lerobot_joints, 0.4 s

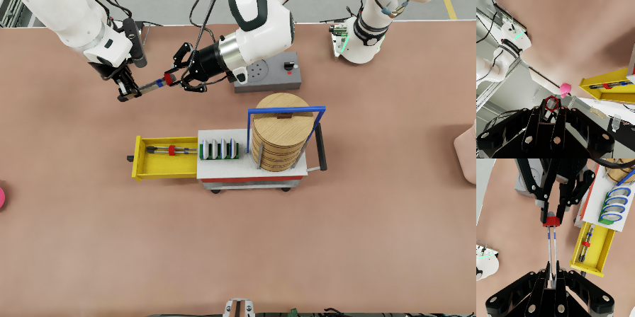R joints 2 -19 25 -133 16 116 -90, 389 -276 310, -4 10 -99, 94 34 -1, 16. L joints -39 22 -26 -105 -109 164 -86, 353 -175 319, 8 -91 -41, 81 30 -51, 32. Camera 829 27 933, -35 -2 -94, 0 100 -2
{"right_j1.pos": 2.4, "right_j2.pos": -18.9, "right_j3.pos": 24.6, "right_j4.pos": -133.1, "right_j5.pos": 16.2, "right_j6.pos": 116.2, "right_j7.pos": -90.3, "right_grip.pos": 18, "left_j1.pos": -39.4, "left_j2.pos": 22.0, "left_j3.pos": -26.2, "left_j4.pos": -104.8, "left_j5.pos": -108.6, "left_j6.pos": 164.1, "left_j7.pos": -85.9, "left_grip.pos": 36}

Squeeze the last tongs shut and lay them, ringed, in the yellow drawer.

{"right_j1.pos": 1.7, "right_j2.pos": -20.1, "right_j3.pos": 24.8, "right_j4.pos": -132.6, "right_j5.pos": 14.6, "right_j6.pos": 115.0, "right_j7.pos": -89.8, "right_grip.pos": 0, "left_j1.pos": -39.3, "left_j2.pos": 22.0, "left_j3.pos": -26.2, "left_j4.pos": -104.9, "left_j5.pos": -108.7, "left_j6.pos": 164.0, "left_j7.pos": -85.8, "left_grip.pos": 0}
